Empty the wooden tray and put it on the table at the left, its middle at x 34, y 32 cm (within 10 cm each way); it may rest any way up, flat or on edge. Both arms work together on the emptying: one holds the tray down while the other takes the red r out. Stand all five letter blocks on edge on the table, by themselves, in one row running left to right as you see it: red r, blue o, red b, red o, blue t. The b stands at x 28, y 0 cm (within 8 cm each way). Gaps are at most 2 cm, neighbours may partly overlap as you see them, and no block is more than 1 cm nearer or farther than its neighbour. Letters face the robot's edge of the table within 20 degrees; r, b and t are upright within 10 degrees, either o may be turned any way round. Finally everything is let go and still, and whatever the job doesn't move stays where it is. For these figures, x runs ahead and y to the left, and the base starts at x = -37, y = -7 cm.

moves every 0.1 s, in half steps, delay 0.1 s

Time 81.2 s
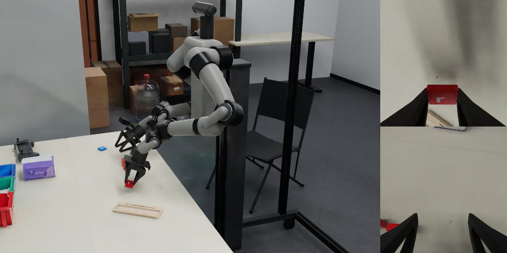C520 R419694701426556463453496588056e526651762 L442701630463592489590539518031e536622609

R465492543510492485500 L506504524521476518490
R465492543513492483500 L506502524521474518490
R464490540511492483500 L507504528523474517490
R462488539510492485500 L502502529525474520490
R466492541512492485500e434488535 L502500530525474520490e527526525
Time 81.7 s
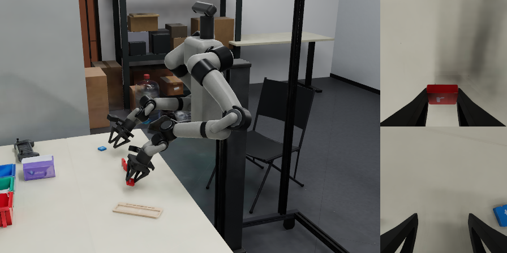C520 R410694714438570466448494585056e514652766 L442700633449586495575548546031e544628613

R468496539513492483500e431484536 L503502531525474518490e526526527
R471502543513492481500 L501500526523474519490
R474500535511492481500 L498498527522474521490
R476498530513492481500 L502500535525474520490
R480498527513494481500 L501500532525474520490
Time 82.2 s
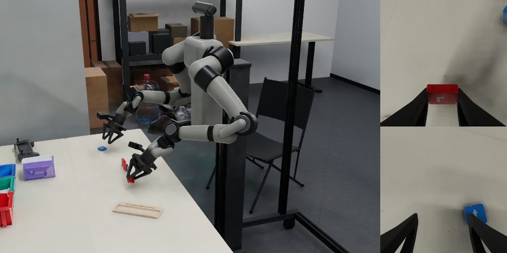C520 R402694724451582471442494581056e498649773 L442699639435576497553548570031e551636622

R483496522513494481500 L498496527525474520490e528528546
R490498515511492481500 L498496527527474520490e525524548
R491500512511492481500e436462523 L498496523524472522490
R493500514511492481500e435458521 L500498523522472521490
R489496519515494482500 L503502527525472520490
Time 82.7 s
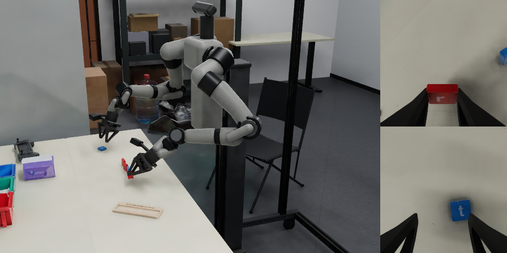C520 R399694728467592478437496577056e483642776 L441697644422563495526540588031e558643634

R488496521515494482500 L503504520523472517490
R491496514513492481500 L501506520523472517490
R492498516513494481500 L501504520525472520490
R492498516513494481500 L502504518525472520490e514518588
R493504514513494481500 L504504518523472519490e511514591
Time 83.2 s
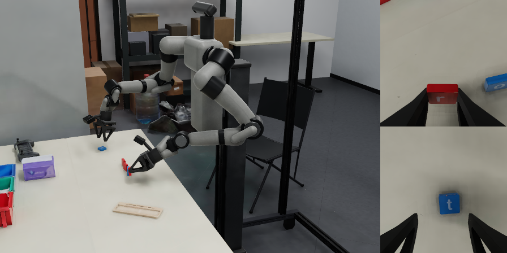C520 R396695732481597488432496574056e470634778 L440696649414551489502525597031e562648649

R493508514513494481500 L503504520523472517490
R493512512513496483500 L503504520522472517490
R491508514511496487500e454450487 L501502520520476516490
R493506508508496490500e462456488 L503504520517482511490e497500565
R492502504 L502510511509490505490e498500551
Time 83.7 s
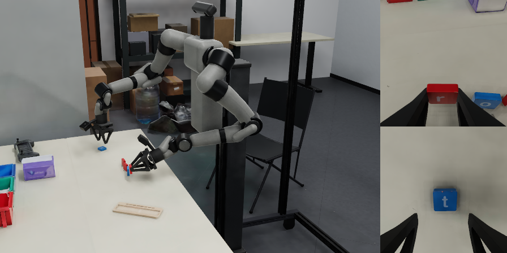C520 R396699734499600498428500569056e457623774 L440696653411538476475504597031e563651667

R494502504 L502514507
R499508502 L502516505
R502512501 L501514503
R504514501 L500514504
R504512500e492486499 L501514503
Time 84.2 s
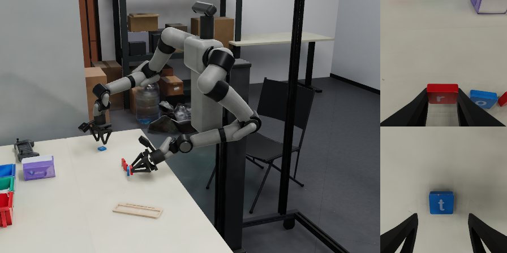C520 R395700735499600499428500569056e455620773 L441698654411538474473501596031e563651673

R504508500e492486499 L499508502
L499506502
R495494509 L499504504
R497496508 L500504504
R499496508 L499504502
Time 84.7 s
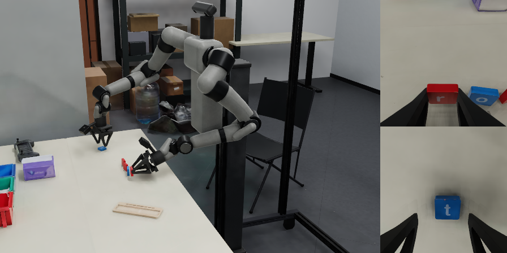C520 R396702733500600499427501568056e454619773 L441699655411538474472501596031e563651673

R499498504
hold
hold
hold
Re500500500 Le501500485
R501516503 L495500507500502500490
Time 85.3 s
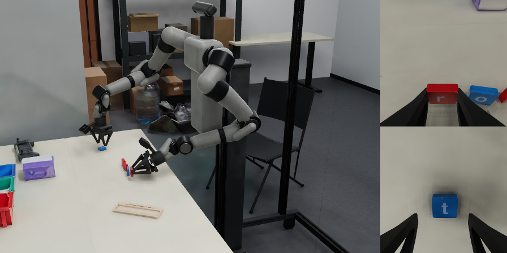C520 R395702734500600499427500569056e454619773 L441700655411538474473501596031e562651673

R501514503e500502496 L495498507e497500484
R502526505 L493496512500502500490
R504528500 L497510509
R507528498 L498522506
R504516495 L499526502
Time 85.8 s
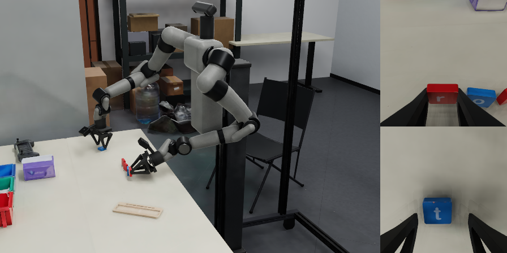C520 R394706736498600500428499569056e454619772 L440701656411538476474501597031e561652671

R506514496 L498518499
R506512496 L497508497e493502512
R506510496e493490495 L497506497e496500518
R508508495499500497460e492488497 L498504499
R503502497498502499460 L505508504
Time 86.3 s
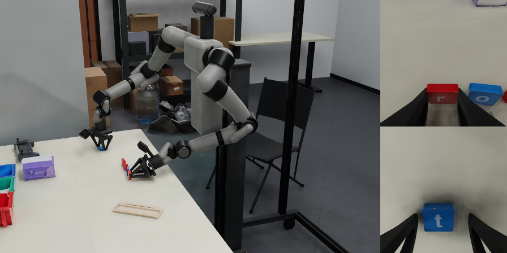C520 R395708736499600500428499569056e453620771 L439704656410537475474501597031e559652673

R497500501500502500460 L504506501
R502502501501500498470 L504504501
R502496501500500500470 L504504501501500498514
R503490499500500500470 L504504501501500498509
R503492497498470499490 L504504501501500498507
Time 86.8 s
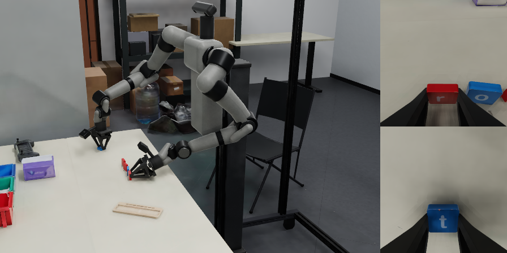C520 R395708736499600500428499569031e453619771 L439704656410537475474501597031e559652673

R501494498500442500490
R494492504500460500490e485448507 Le500500487
R491490507502460501490 L504488501
R494494504500472500490e494470504 L504488501e508496484
R497494503500460500490 L499470502
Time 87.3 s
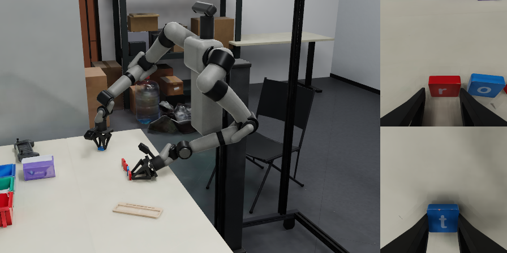C520 R396708734499600499408500539031e450608773 L440705656411539475474502596038e560652672

R496496505500442500490 L500452500503504499500
R499496508502430501490 L498426495501508498500
R494494511502462501490 L500432494501516492540e526488482
R497496509502492501490 L506450496502524484540e522488470
R500500506 L510460485501528481536
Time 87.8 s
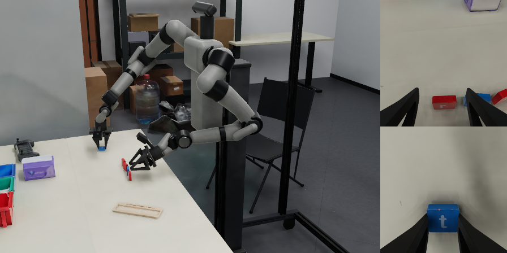C520 R395708734499600499400499498031e449602775 L440694655412544483482502598062e564650665

L509460480501530481516
R501502503501500498528 L508460479499532478506
R501500503501500498528 L504456482499534480500e447410229
R501500503500500500525 L509460469492538476500e423368229
R500498500500500500507 L511456466493540474500e420352291
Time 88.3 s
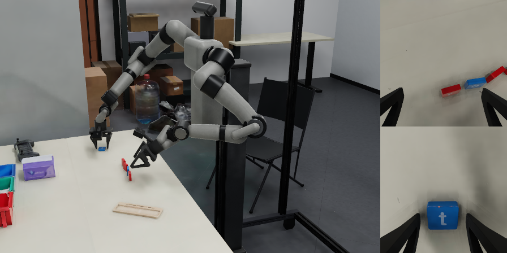C520 R395708735499600499400499499054e449602774 L444687651421561506506499600087e562641636

R500486496515500499500 L503468474492524486500
R500476496528500500500 L497482490494508498500
R496470482532496501500 L503496510
R495472479533496502500 L501494509
R495478485533498502500 L499494508
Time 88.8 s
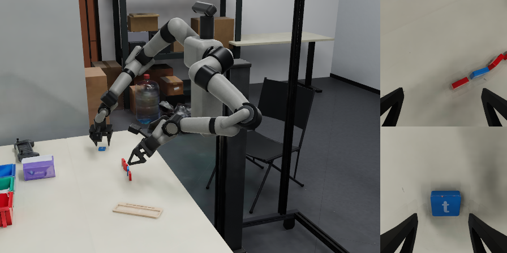C520 R396704736500598519400500500057e446601769 L444682646428568514520502598087e552625612

R495482485533498502500 L499494508
R496488488519498501500 L501496504
R497498486 L499496502
R496504499
R499510502
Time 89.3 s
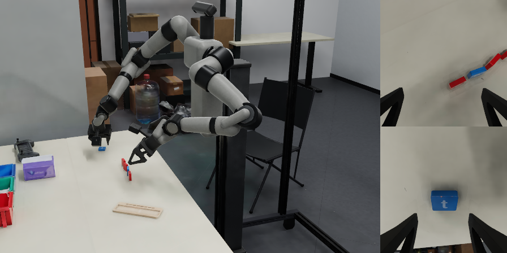C520 R396702734499593536400500499057e443601758 L444682647428568515521501598087e553625612

R499512502
R501514496
R501512496
R500508496
R499504497
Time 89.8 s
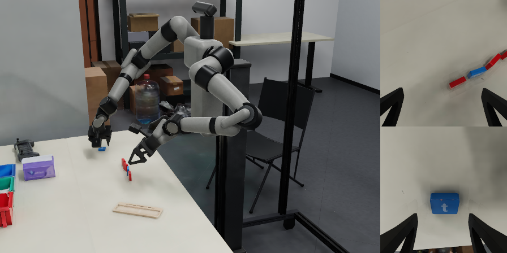C520 R396704735500593537400500499057e443602758 L444682647428568515521501598087e553625612

R499502497
R497502497
R499502497
hold
hold
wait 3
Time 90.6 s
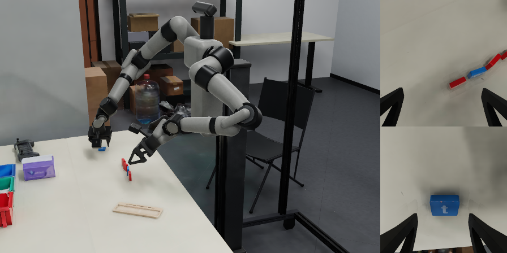C520 R396704735500593537400500499057e443602757 L444682647428568514521501598087e553625612

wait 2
R498504495
R497510490
R500516494
R503518499
R501514503
R501508503
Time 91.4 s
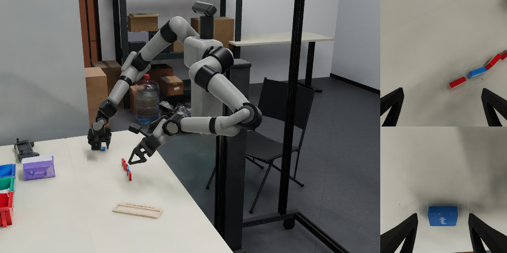C520 R395707733499593536400500498057e443604755 L444682647428568514521501598087e553625612

R500504500
hold
R499502504502502501460
R499500504502502501460
R499500502500500500460
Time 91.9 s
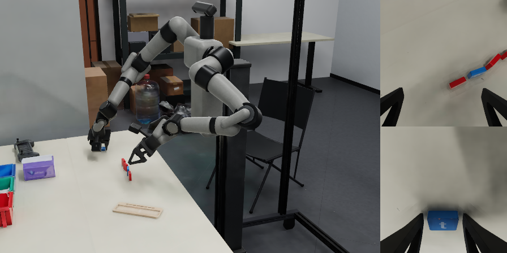C520 R395708733499593537400500499037e443605755 L444682647428568514521501598087e553625612

R499498502500500500470
R501498503500500500470
R502498501500500500470
R504482495494504504490
R508464490489508507490
R514468486483514511490
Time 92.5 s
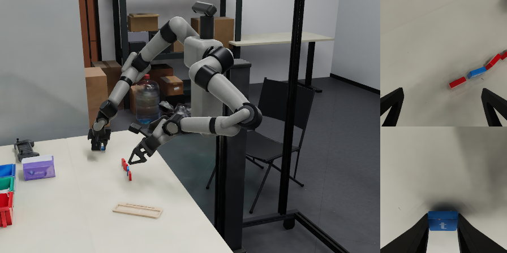C520 R395707732498593536400498499030e443605756 L444682647428568514521501598087e553625612

R515480488479518516490
R524492486475520516490
R536504488474520514490
R536506488474520514490
R537506486476520514490
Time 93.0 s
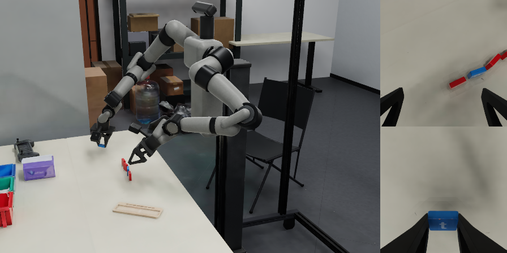C520 R398701725485598513403483518030e450609770 L444682647428568514521501598087e553625612

R538506484474520514490
R541508481474518514490
R541508481474518514490
R542508477472518513490
R539506474471518515490
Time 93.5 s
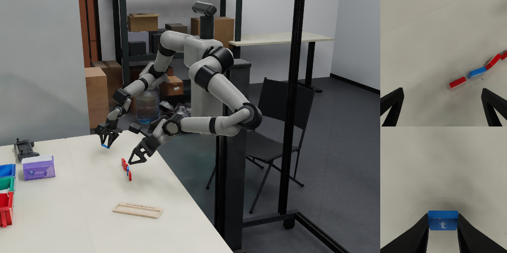C520 R403699720469595494412474540030e464623780 L444682647428568514521501598087e553625612

R539506474471518515490
R540506472471518515490
R536504471471518515490
R536500466469518514490e596558488
R534498466469518514490e604558478
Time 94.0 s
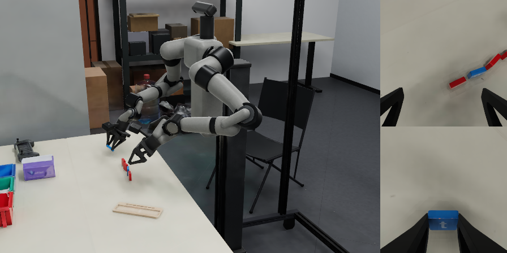C520 R409699715451584479426472561030e483636783 L444682647428568514521501598087e553625612

R534498466469518516490
R534500466469520516490
R527494474472520519490
R526492471470520519490e600530454
R525492473470520519490e604528442
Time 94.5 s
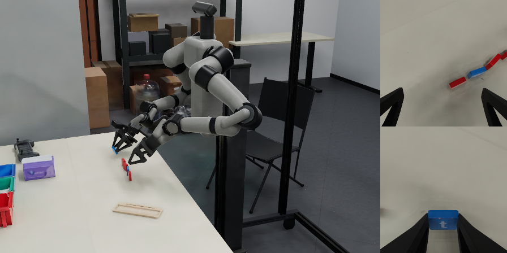C520 R415698708433567469442479579030e505646778 L444682647428568514521501598087e553625612

R529494468469518516490
R528496470469518516490
R527500474471520515490e573508441
R521504484485512507490e557506449
R520504482485508505490
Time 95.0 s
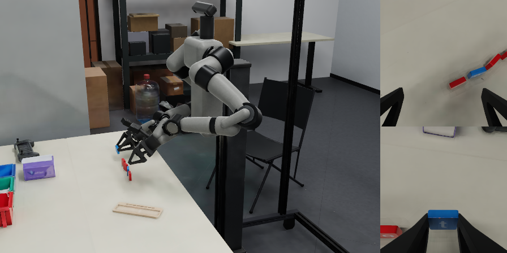C520 R420695703417546468460491591030e525650766 L444682647428568514521501598087e553625612

R514496480481508510490
R516498478481510510490e537500456
R516504487490508505490e534500459
R508508490494502500490
R503510491
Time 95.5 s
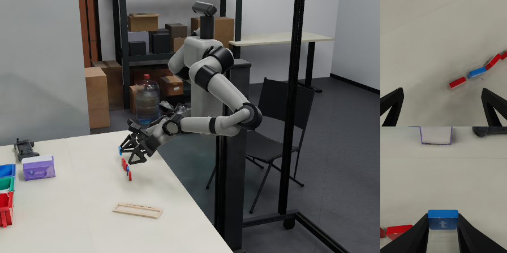C520 R423695700412537470468499595030e533650757 L444682647428568514521501598087e553625612

R501512492
R501512492e507502481
R498510493e508502479
R500504496
R504506495
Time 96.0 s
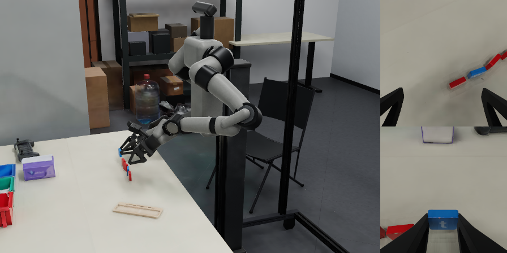C520 R422697699412536470467500595030e534651754 L444682647428568514521501598087e553625612

R502502494
R501502496
R501502496
hold
hold
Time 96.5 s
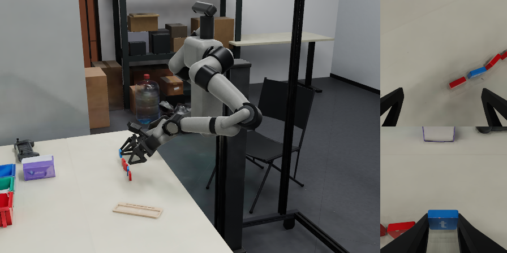C520 R423698699412537469467500594030e534651754 L444682647428568514521501598087e553625612

hold
R505510498
R510518497
R507524498
R503520499
R498512499
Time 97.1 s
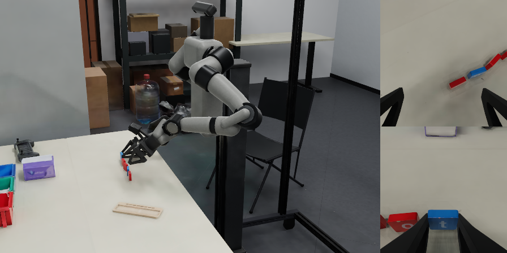C520 R424702699413537469466500594031e534651753 L444682647428568514521501598087e553625612

R496506500e503500486
R494500500e504500484
hold
hold
hold
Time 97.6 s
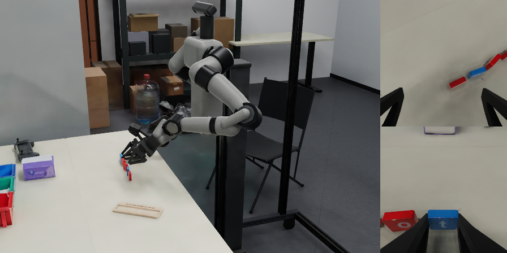C520 R424703699412537469466500594031e534651751 L444682647428568514521501598087e553625612

R500500500500500500514
R500500500500500500508
R500500500500500500507
hold
hold
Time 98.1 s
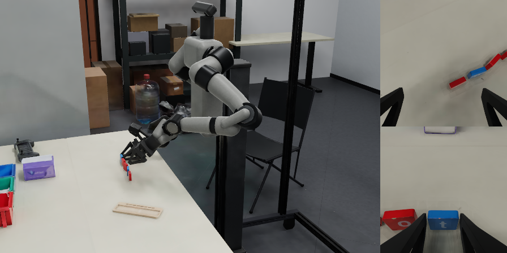C520 R424704699412537469466500594037e535651751 L444682647428568514521501598087e553625612

hold
R502486501
R506474502
R503450503503496499500
R499436502503494497500
R497438503504486495500
R499454508505478491500
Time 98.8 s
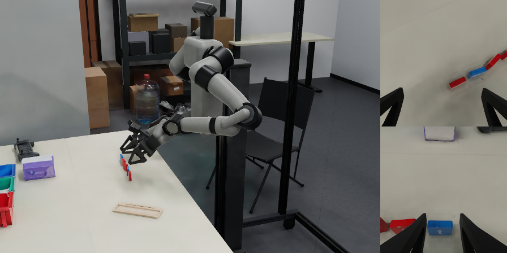C520 R424695700414539467464499593037e536650755 L444682647428568514521501598087e553625612

R499466515509472486540
R498470516512470485540e459490577
R497468514509468486537e365458670
R493464514511466487518
R489466524517464487507e265370688
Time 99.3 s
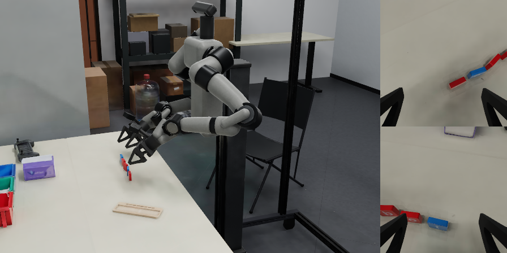C520 R425689702430552451443501582083e524644775 L444682647428568515521501598087e553625612

R485460531522462487500e276342639
R484460532522462487500e309332592
R487462529519464488500e356342549
R497476514511478493500
R504490501503492499500
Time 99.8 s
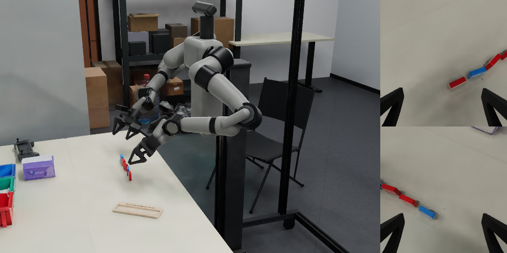C520 R422682708452566442423499564087e482614802 L444682647428568515521501598087e553625612

R507494494
R507496492
R507496494
R507496494
R506498496
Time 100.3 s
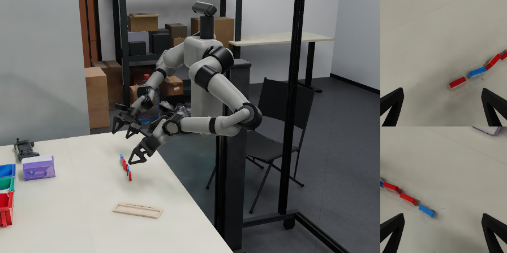C520 R422681708453566442422499562087e480611802 L444682647428568515521501598087e553625612

R503500499
R503500499
hold
hold
hold
hold
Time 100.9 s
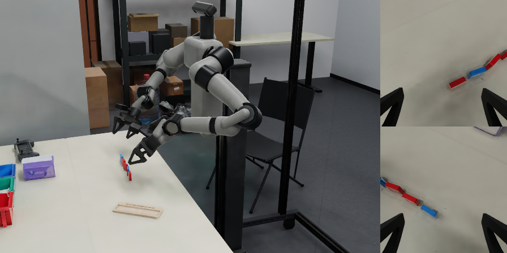C520 R422681708453566441422500562087e480611802 L444682647428568515521501598087e553625612

hold
hold
hold
hold
hold
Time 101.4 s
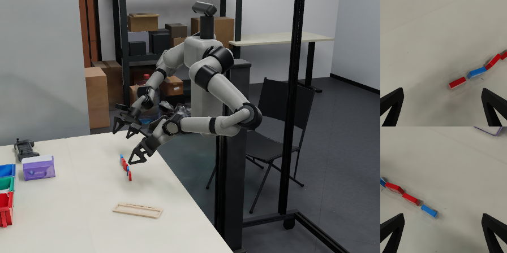C520 R422681708453566441422500562087e480611802 L444682647428568515521501598087e553625612

hold
hold
hold
hold
hold
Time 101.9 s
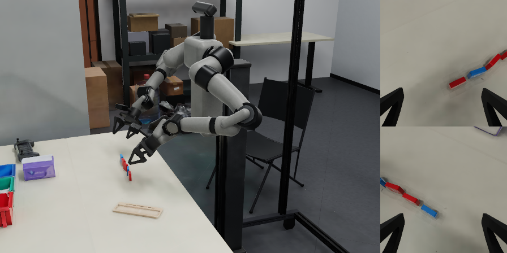C520 R422681708453566441422500562087e480611802 L444682647428568515521501598087e553625612

done
